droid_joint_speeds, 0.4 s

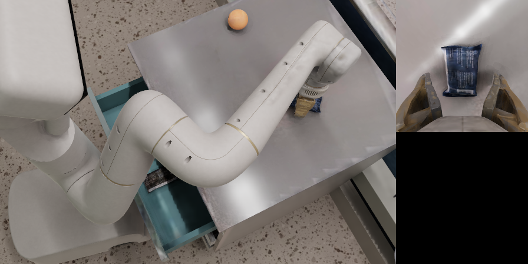R joints 25 28 8 61 -4 87 61, 660 -16 23, 7 4 -100, -49 -87 -7, 98. Camera 264 -400 1003, 9 34 -94, 97 -25 0

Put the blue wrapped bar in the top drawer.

[0.06, -0.02, -0.10, 0.09, 0.05, -0.09, -0.03, 0.74]
